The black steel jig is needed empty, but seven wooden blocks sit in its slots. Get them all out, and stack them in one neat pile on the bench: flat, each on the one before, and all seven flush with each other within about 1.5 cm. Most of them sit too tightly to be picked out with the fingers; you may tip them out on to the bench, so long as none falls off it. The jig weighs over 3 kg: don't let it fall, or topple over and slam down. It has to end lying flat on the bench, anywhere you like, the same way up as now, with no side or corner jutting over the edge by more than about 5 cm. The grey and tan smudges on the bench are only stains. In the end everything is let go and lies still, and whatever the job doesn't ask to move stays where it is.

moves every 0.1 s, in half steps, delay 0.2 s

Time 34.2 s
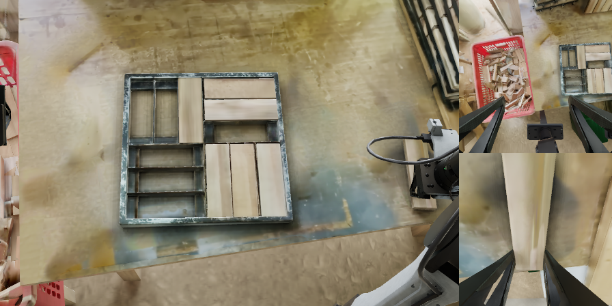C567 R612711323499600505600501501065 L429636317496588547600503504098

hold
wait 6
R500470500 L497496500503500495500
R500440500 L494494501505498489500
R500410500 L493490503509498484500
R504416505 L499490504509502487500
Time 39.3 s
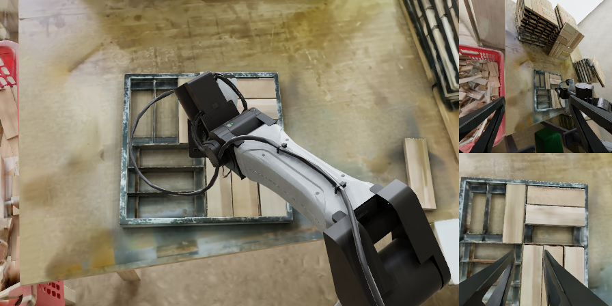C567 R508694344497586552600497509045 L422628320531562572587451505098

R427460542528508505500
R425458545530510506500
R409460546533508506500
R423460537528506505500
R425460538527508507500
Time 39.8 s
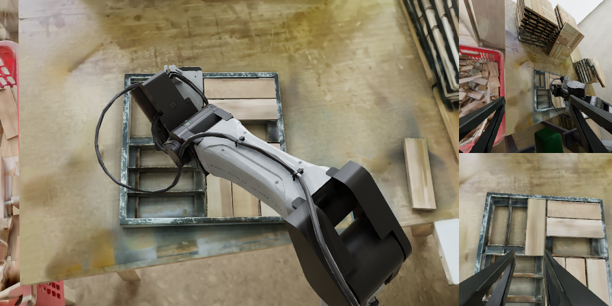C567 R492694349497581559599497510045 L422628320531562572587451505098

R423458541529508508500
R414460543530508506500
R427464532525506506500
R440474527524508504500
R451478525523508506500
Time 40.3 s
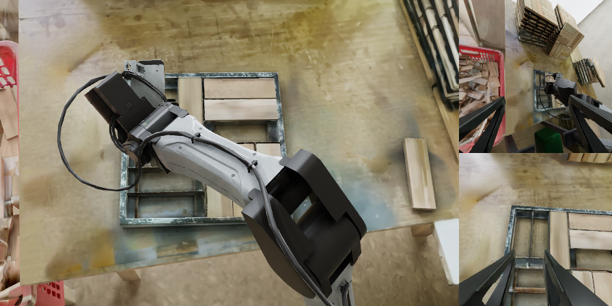C567 R478694353496575565599496511045 L422628320531562572587451505098

R456482525520508507500
R457482524520506507500
R460476523519506508500
R462472520520506509500
R465470519519506508500
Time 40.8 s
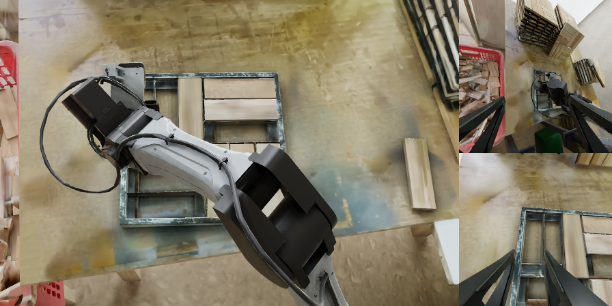C567 R472698354497573568599495510044 L422628320531562572587451505098

R465472519519506508500
R465472519519506508500
R466474518519506508500
R471470517517506507500
R474466516516506509500
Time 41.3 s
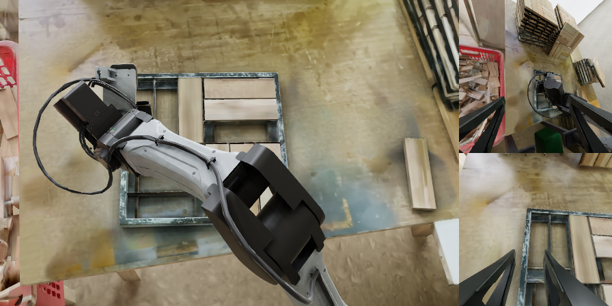C567 R469699355497572569599495510044 L422628320531562572587451505098

R480464515516506509500
R483464515516506509500
R483464515514506508500
R483466515514506508500
R484470513513504506500
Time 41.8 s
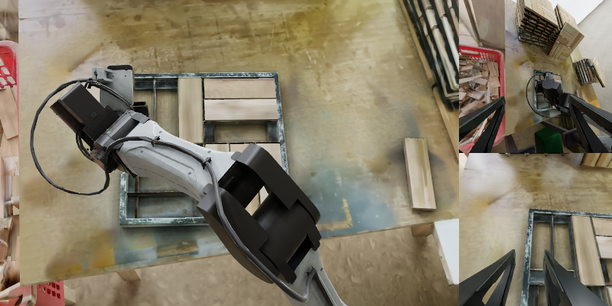C567 R468699355497571570599495509044 L422628320531562572587451505098

R490480508509504504500
R496492502
R499496502
hold
hold
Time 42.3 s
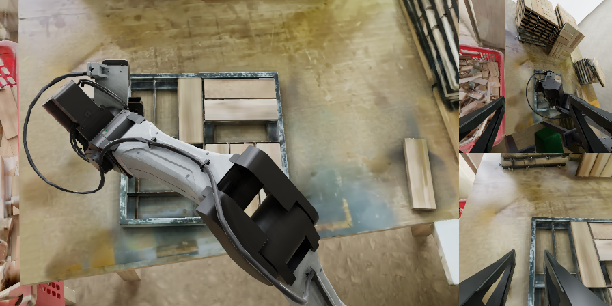C567 R466695357497567575600497507044 L422628320531563572587451505098

hold
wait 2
R501526496
R502544494
R502558490497498500500
R508564486
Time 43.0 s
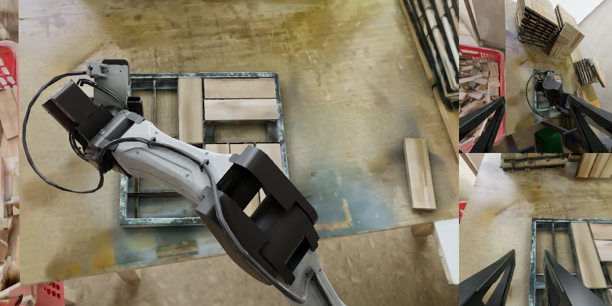C567 R465696357496566575600498507044 L422628320531563572587451505098

R506548487
R501536491
R500530493
R501532491
R502532490
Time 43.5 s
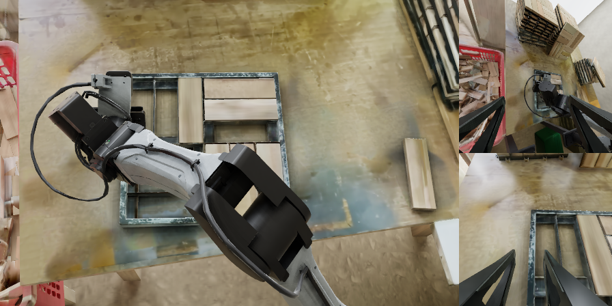C567 R466703357496566575600498507044 L422628320531563572587451505098

R505532489
R505532489
R505534489
R505536489
R505532489495498497500
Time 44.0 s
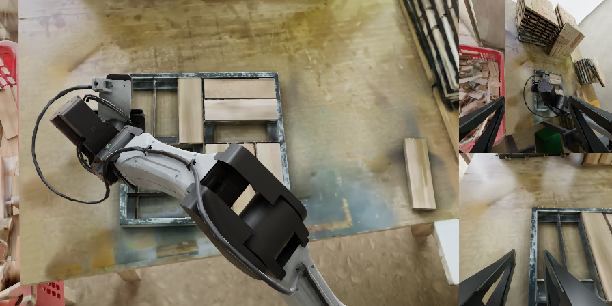C567 R466706357496566575600499507044 L422628320531563572587451505098

R507524490
R507518490
R507516490
R507516490
R507516490
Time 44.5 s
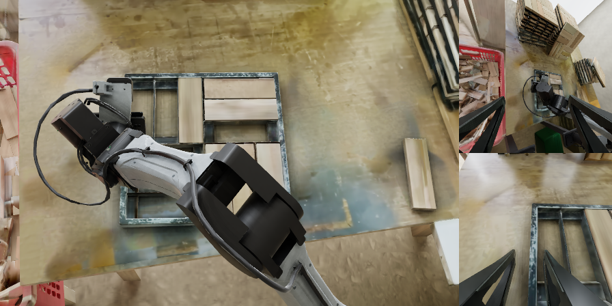C567 R466708356496566575600498507044 L422628320531563572587451505098

R504514491496498499460
R502508494497498500460
R498504496497498500478
R493502495498498503490
R493502495498498503490
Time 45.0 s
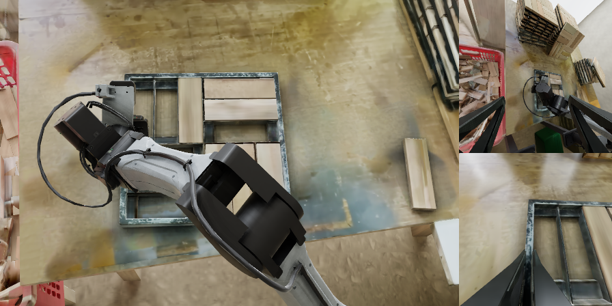C567 R467710356498567575600496506011 L422628320531563572587451505098

R495502497498498503490
R495502497
R495502497
R495502497
R495502497
R495502497
R495502497
R495502497
R495502497
R495502497
R495502497
R495502497
R495502497
R495502497
R494492498498498506490
R491482499499498512490
R485458504502498521490
R480434508504498529490
R475404512504498539490
R468374514507498549490
R461336524508500562490
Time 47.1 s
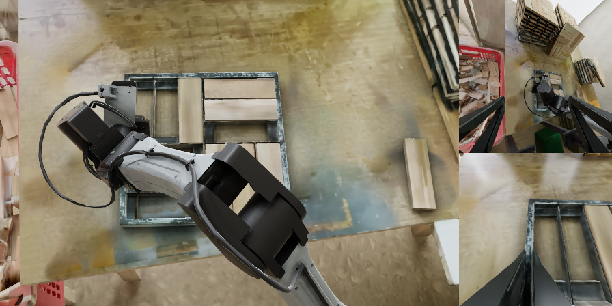C567 R467710356495567574600500507011 L422628320531563572587451505098

R457338526512502560490
R454340531517504556490
R454340534521506554490
R455340537522508552490
R455340537523508550490
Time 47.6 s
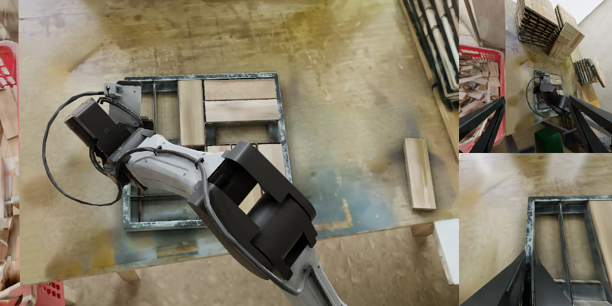C567 R468710354490572569599505509011 L422628320531563572587451505098

R455340537523508550490
R455340537525508549490
R457342538528508547490
R458346539531510543490
R458356539531510539490
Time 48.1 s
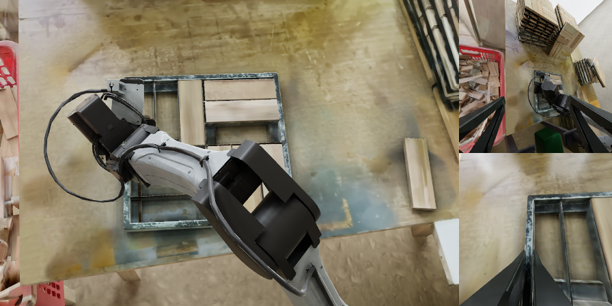C567 R468708354487574566599510509012 L422628320531563572587451505098

R458368539531508536490
R451344549533508547490
R451360549532506544490
R452342562532508552490
R456366557532506544490
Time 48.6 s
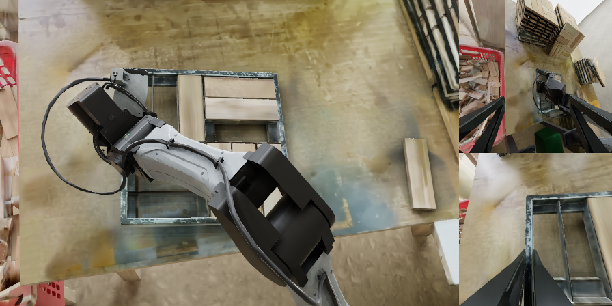C567 R467697354482572567598521504012 L422628320531563572587451505098

R459352566531508551490
R460370557531506543490
R463350567532508552490
R464364558531504546490
R466344566533506554490
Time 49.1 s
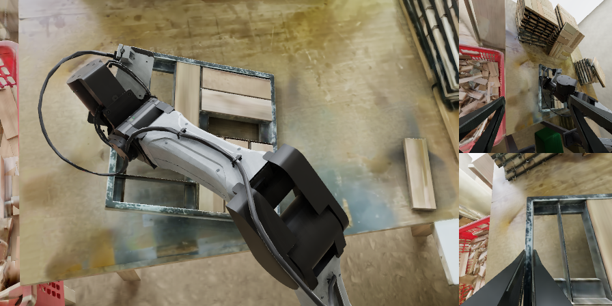C567 R467688359478568570595532498012 L422628320531563572587451505098

R463358560533502547490
R475340568534506556490
R473354557535502548490
R468368549535498544490
R477350557538502551490
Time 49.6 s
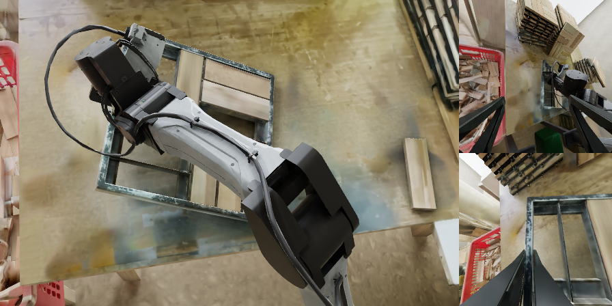C567 R468680364475565572590544492012 L422628320531563572587451505098

R474360555536500547490
R471366553537500545490
R490346559538504553490
R487356557539502549490
R482362551540500545490
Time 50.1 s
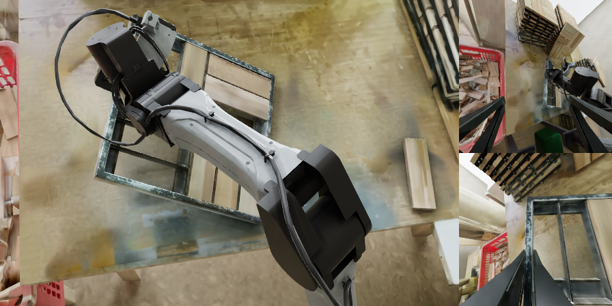C567 R470674366472563573586550489012 L422628320531563572587451505098

R497348557541502553490
R496362555541502546490
R517346553544504555490
R507358546545500548490
R528348544546502554490
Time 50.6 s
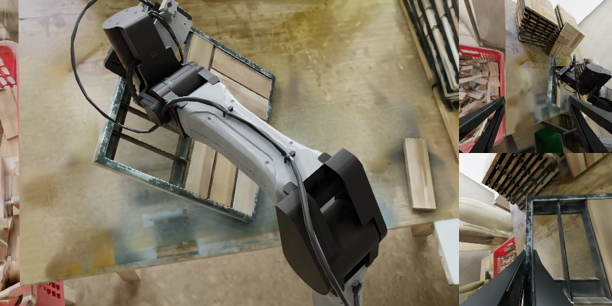C567 R475666369469558575578560485012 L422628320531563572587451505098

R545344541548502558490
R531360536545500551490
R545356534547500552490
R552366531547500552490
R562372523547496552490
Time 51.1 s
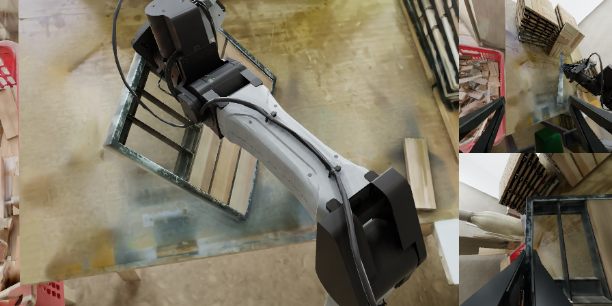C567 R485655370464549579565574484011 L422628320531563572587451505098

R564376523546496549490
R569388524544496545490
R574400523542496541490
R580410519539494539490
R558422521537492531490
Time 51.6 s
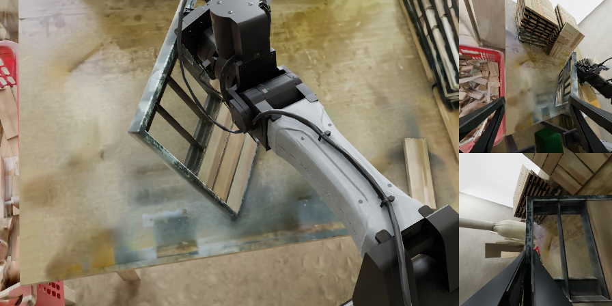C567 R499645369457536583546588486011 L422628320531563572587451505098

R557436523535494527490
R557446523534492524490
R568452518534492524490
R580456519533494526490
R584466519532496525490
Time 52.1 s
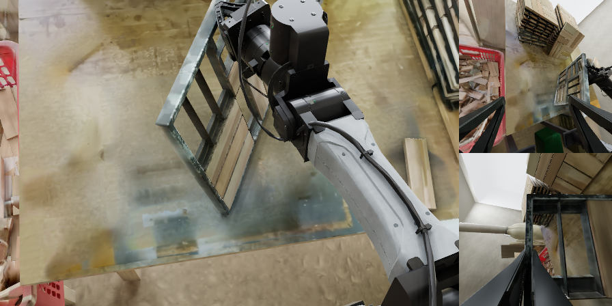C567 R511640367452527583532594488011 L422628320531563572587451505098

R588476520527498524490
R590486518524498522490
R592494515521498522490
R596502513518500523490
R602512510514500525490
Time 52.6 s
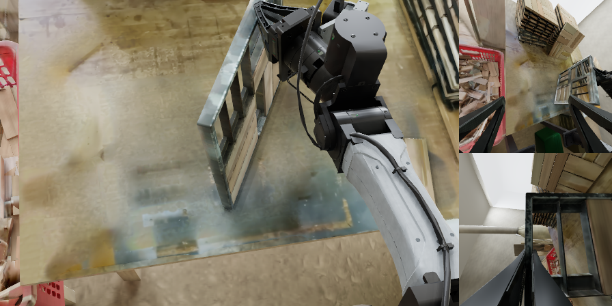C567 R526637366448516584518598492012 L422628320531563572587451505098

R604520509512502525490
R609522508511504527490
R612522507508506527490
R601520509507506525490
R604522509507508525490
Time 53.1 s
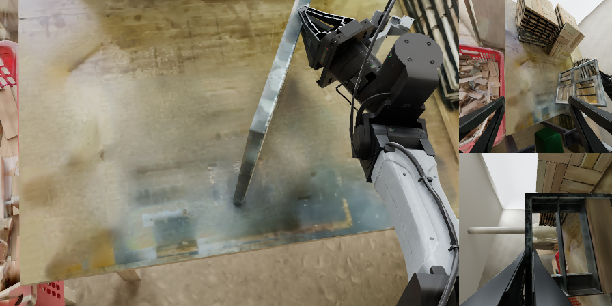C567 R543637364444504583501600496012 L422628320531563572587451505098

R611522509509508528490
R612522507510508531490
R613522506510508531490
R609524505508510530490
R607526504508512530490
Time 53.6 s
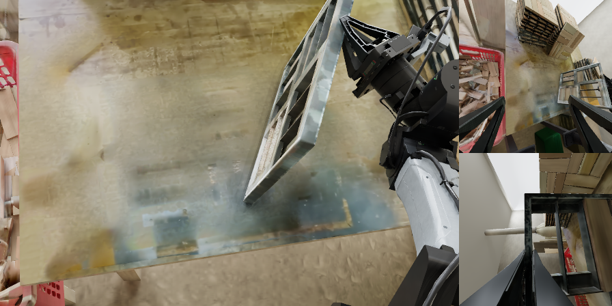C567 R556638362443494582489599499012 L422628320531563572587451505098

R604524502504514525490
R599524501503516519490
R584522502501516516490
R574524505501514513490
R568526508499514512490
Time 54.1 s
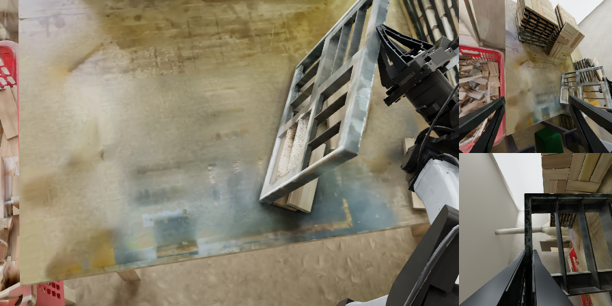C567 R569639359443488581482598502012 L422628320531563572587451505098

R565526509499514509490
R564526510499514509490
R564528510498514506490
R564530513498514506490
R566530514498514506490
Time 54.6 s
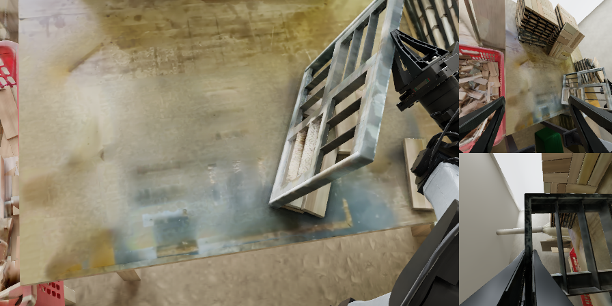C567 R572639358443488581481598502012 L422628320531563572587451505098

R567532515498514506490
R563532517498516506490
R561532518498516506490
R555532519498516506490
R554532521498516506490
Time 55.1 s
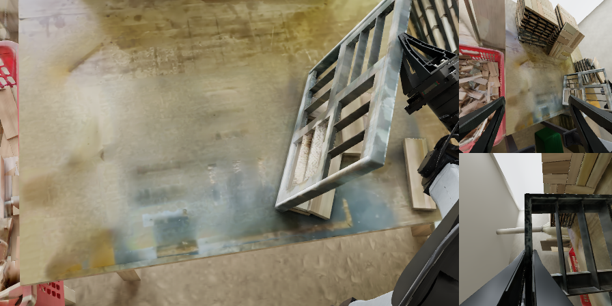C567 R575639357442488581482598502012 L422628320531563572587451505098

R554532521497516508490
R554532521497516508490
R550530520497516508490
R542530520497516508490
R533528518497516508490
